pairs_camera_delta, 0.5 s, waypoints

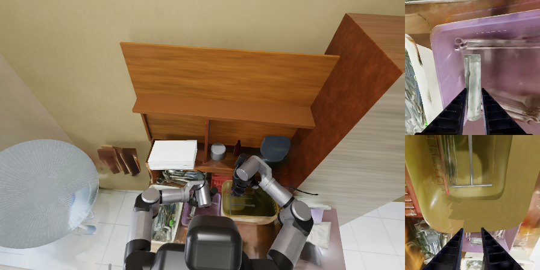R 173 324 1144, -10 62 78, -6 78 -62, 29. L -48 433 1234, -17 48 86, 96 27 4, 25. Camera 1303, 2 -62 -78

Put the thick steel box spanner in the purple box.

R: position x=+0 y=+0 z=+0 grip=+1 | L: position x=+1 y=+19 z=+33 rotation rx=+0.4 ry=-0.3 rz=-0.1 grip=+13
